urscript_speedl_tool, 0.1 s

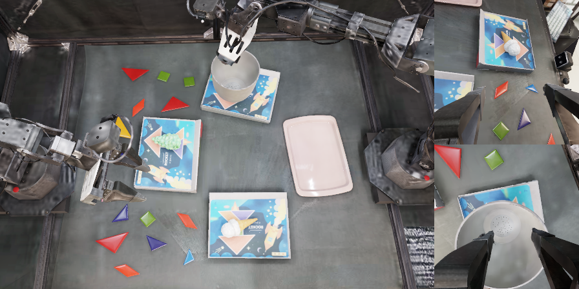R 29 749 539, -28 95 13, 41 -1 91, 37. L -146 712 199, 81 55 -19, -1 -31 -95, 62. Camera 918, 0 93 37, 100 0 0

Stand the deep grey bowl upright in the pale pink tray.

speedl(in_tool([-0.061, 0.098, -0.011, -0.05, -0.56, 0.34]), a=5) # right
rq_move(105) # right
speedl(in_tool([-0.095, 0.045, 0.038, 0.04, -0.61, -0.12]), a=5) # left
rq_move(0) # left
